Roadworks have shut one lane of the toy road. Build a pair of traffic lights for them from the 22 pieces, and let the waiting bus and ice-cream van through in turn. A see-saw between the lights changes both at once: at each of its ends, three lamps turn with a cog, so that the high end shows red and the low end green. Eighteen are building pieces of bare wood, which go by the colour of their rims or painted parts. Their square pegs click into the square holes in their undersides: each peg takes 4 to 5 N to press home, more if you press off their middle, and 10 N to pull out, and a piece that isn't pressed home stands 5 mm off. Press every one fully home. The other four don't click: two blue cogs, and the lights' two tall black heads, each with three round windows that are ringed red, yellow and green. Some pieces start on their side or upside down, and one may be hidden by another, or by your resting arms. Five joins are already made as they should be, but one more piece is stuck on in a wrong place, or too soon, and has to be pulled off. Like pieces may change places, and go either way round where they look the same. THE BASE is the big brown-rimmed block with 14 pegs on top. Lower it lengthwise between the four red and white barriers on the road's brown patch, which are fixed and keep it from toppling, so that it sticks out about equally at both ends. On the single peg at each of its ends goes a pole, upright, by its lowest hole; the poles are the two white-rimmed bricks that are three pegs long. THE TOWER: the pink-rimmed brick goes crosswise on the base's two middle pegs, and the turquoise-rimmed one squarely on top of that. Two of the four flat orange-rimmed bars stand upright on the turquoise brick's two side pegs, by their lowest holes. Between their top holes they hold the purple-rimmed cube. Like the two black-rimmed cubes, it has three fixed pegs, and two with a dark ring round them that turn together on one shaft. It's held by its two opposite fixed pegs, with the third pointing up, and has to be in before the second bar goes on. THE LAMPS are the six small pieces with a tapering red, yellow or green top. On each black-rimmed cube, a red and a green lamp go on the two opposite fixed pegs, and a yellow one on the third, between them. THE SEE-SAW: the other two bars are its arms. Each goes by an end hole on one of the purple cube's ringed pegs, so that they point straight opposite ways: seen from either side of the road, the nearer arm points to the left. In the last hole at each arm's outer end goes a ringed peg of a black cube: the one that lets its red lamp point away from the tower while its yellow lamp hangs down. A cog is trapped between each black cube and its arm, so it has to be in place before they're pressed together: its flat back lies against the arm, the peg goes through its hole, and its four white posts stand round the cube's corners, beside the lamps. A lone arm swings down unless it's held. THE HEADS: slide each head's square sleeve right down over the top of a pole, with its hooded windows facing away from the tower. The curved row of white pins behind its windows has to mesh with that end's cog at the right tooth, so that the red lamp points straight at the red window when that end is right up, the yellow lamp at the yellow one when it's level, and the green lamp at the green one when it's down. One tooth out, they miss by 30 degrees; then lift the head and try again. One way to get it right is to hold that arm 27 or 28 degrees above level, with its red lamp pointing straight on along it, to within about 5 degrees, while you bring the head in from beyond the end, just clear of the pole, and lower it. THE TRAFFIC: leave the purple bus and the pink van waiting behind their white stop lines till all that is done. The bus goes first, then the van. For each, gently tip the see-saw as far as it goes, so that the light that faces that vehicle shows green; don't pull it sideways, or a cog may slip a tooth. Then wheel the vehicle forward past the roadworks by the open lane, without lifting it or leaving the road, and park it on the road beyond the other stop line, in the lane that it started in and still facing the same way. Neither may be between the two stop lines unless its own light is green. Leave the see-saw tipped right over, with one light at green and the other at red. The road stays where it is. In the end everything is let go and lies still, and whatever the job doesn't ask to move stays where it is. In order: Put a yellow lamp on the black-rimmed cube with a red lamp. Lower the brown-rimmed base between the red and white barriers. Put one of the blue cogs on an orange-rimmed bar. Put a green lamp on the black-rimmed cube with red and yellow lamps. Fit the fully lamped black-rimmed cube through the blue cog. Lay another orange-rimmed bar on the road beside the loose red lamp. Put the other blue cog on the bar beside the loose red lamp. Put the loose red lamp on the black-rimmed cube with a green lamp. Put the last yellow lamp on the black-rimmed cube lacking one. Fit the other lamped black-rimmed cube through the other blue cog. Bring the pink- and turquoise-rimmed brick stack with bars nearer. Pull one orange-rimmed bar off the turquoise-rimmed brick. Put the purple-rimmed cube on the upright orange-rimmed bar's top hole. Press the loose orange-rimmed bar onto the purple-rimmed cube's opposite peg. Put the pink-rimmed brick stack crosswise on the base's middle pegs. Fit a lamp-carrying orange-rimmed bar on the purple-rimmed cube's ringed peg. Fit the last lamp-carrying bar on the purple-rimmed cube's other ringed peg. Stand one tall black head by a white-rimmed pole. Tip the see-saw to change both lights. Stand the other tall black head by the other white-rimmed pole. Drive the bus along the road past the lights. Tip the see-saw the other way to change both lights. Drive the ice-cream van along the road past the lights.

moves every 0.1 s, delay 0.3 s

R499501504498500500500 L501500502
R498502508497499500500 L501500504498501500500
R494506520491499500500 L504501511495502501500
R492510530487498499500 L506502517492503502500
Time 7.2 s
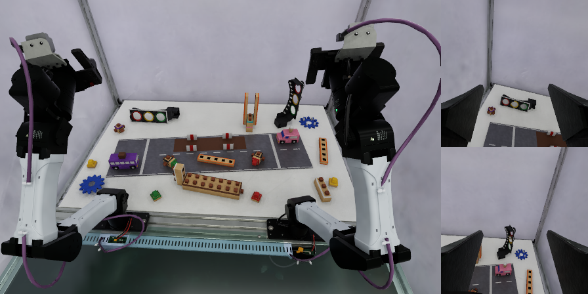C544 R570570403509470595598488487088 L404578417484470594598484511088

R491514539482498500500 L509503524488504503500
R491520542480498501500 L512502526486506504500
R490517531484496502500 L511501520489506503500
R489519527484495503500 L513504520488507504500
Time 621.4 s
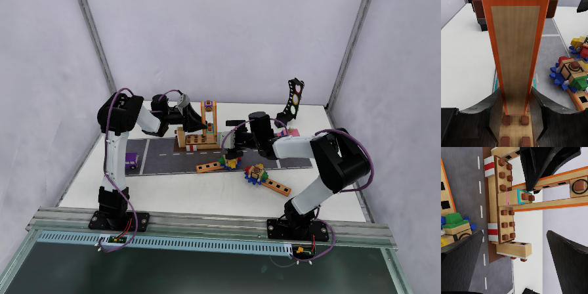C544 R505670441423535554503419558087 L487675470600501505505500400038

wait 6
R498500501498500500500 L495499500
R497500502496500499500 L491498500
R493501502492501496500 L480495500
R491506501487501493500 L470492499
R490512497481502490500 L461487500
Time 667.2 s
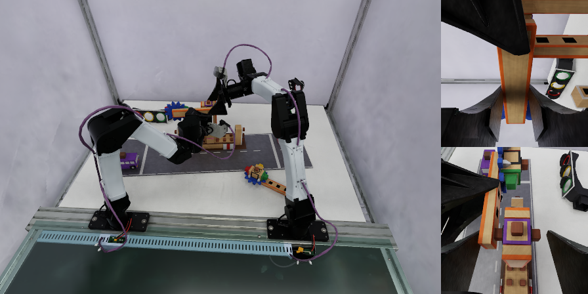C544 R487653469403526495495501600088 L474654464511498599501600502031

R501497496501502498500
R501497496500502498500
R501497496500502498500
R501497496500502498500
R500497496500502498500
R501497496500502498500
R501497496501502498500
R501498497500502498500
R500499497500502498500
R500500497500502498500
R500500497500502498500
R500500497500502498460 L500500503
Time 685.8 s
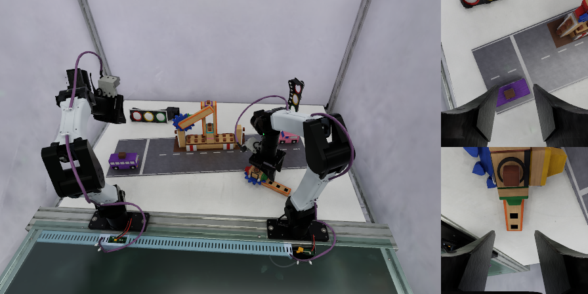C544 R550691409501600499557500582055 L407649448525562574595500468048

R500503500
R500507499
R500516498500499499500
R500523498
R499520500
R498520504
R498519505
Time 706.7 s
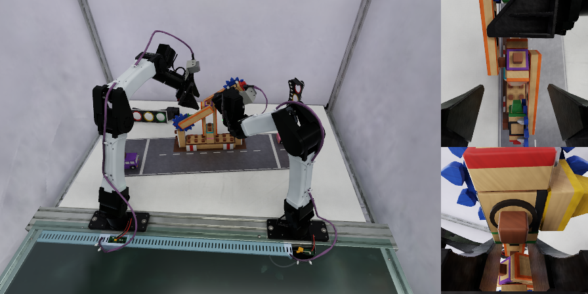C544 R500646480496503600553585500031 L481647471586551503504499400087

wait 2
L502501501
L503502501
L505503502
L507505502
L510507501
L511509500
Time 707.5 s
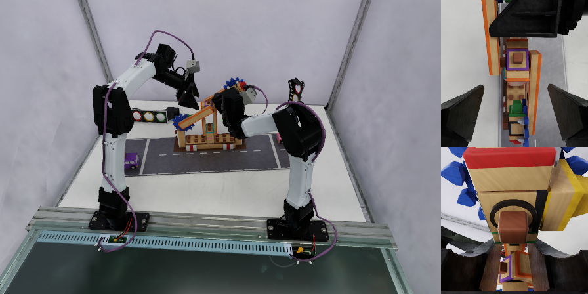C544 R500646480496503600553585500031 L481647471586551503504499400087

L510510500
L506511500497499501500
L503512500497498501500
L502513499496498502500
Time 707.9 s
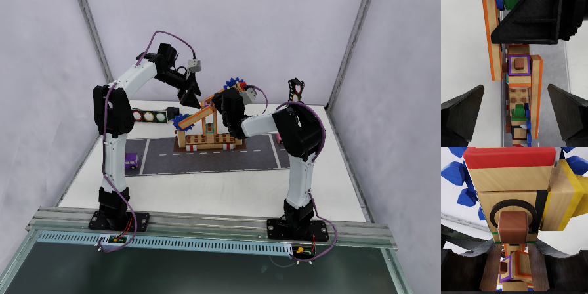C544 R500646480496503600553585500031 L483646472586550503503502400087

L501514499496498502500
L501513497496499502500
L501512497496499502500
L501513497496499502500
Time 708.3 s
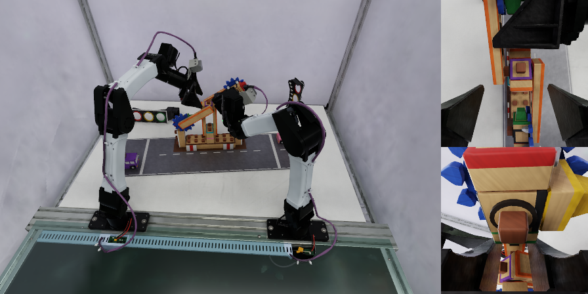C544 R500646480496503600553585500031 L484646472587549504503503400087

L501513497496499502500
L501513497496499502500
L501513497496499502500
L501513496496499502500
L500511497496499502500
L500506498498499502500
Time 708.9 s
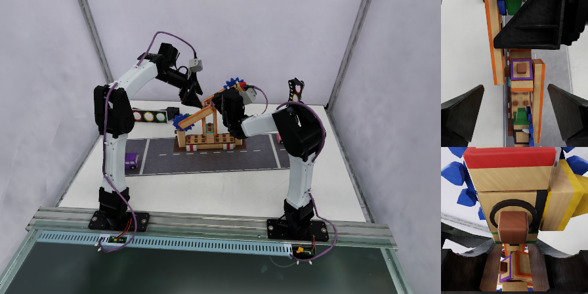C544 R500646480496503600553585500031 L484646472587549504503503400087

L500503500
L499503500
L499503500
L499503500
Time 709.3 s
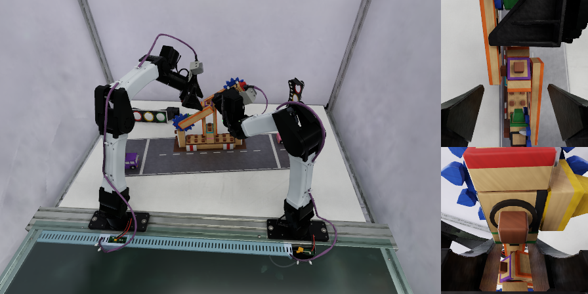C544 R500646480496503600553585500031 L485648472587550503503501400087

L499503500
L499503500
L499503500
L499503500
L499503500
L499503500
L499503500
L499502500
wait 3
L502501500
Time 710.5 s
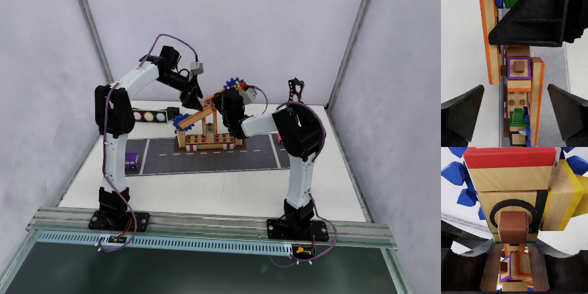C544 R500646480496503600553585500031 L485649472586551503504500400087

L503502499
L506503500
L507504500
L508504502
L509506503
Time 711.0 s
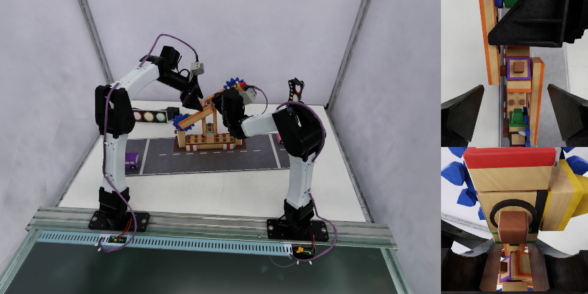C544 R500646480496503600553585500031 L485649471586551503504500400087

L510506504
L510507504
L508506504
L508507505
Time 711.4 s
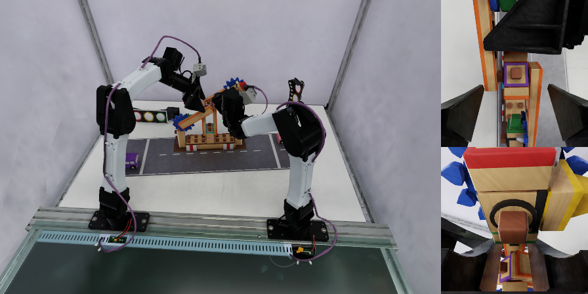C544 R500646480496503600553585500031 L487650471586551502503499400087

L508507505
L509508505
L507509505
L504508505
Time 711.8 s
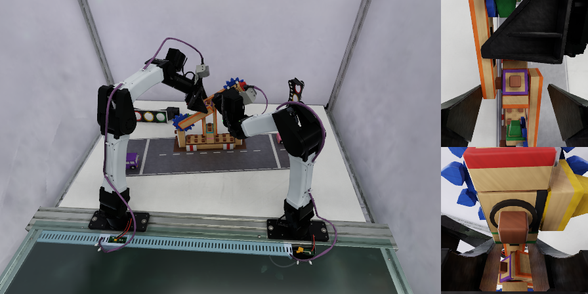C544 R500646480496503600553585500031 L490651470586551503503500400087

L502507505
L501508505
L501508505
L501508505
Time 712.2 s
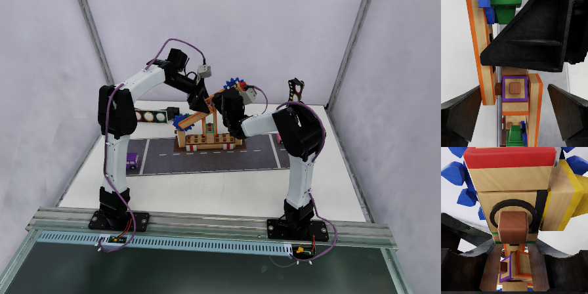C544 R500646480496503600553585500031 L491651470586551503503501400087

L501508505
L501508505
L501508504
L501508504
L501508505
L501507505
L501507504
L501507504
L501507505
L501507505
L501507505
L501507504
L501507505
L501507504
L501507504
L501507504
L501507504
L501507504
L501507504
L500505504
L500503504
L500504504
L500505504
L500504503
L500504503
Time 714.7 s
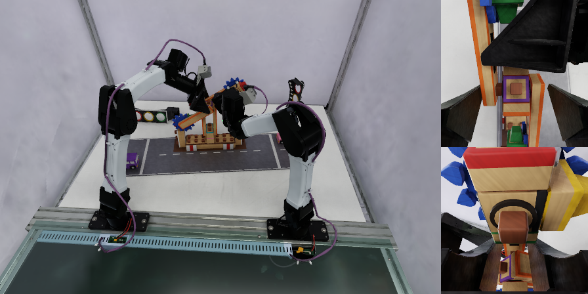C544 R500646480496503600553585500031 L492652471586551503504500400087

L500504503
L500504503
L500504503
L500504503
L500504503
L500504503
L500502502
hold
L499498501
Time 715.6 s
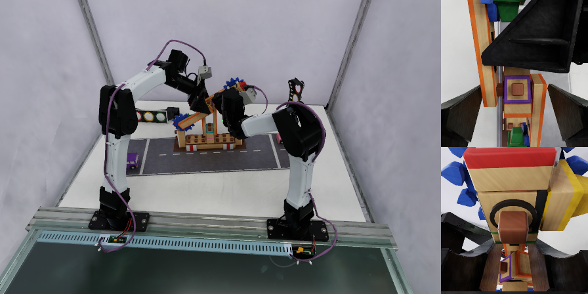C544 R500646480496503600553585500031 L492653471586551503504500400087

L499498501
L499497500
L500498500
L500498500
L500498500
L499498500
L499498500
L499498500
L500498500
L500498500
L500498500
L500498500
L500498500
L500498500
R500500498 L500498500500500500460
R501500495500500501490 L500498500500500500460
R500501493 L500498500500500500460
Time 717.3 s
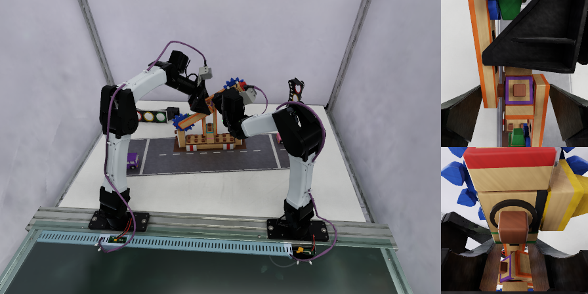C544 R500646480496503600553585500031 L492654472586551503504500400087

R502501495 L500498497500500500460
R501501496 L500498495500500500460
R500501497 L499498496501500500460
R500501497 L499498496
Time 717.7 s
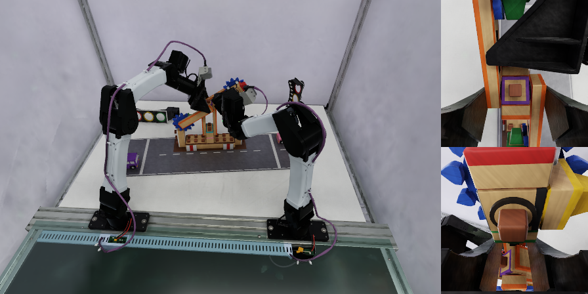C544 R500646479496502600553585500031 L492654472586551503504499400067

R500501497 L499498496
R500501497 L499498496
R500501497 L499498496
R500501497 L499498497
R500500498 L499498497
L499498498
L499498499
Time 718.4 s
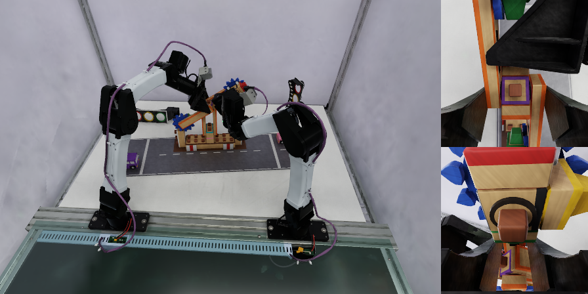C544 R500646478496502600553585500031 L492654471586551503504500400067

L499498499
L499498499
L499498499
L499497499
L499498499
L499497499
L499498499
L499498499
L499498499
L499498499
L499498499
L499498499
L500497500
L500498500
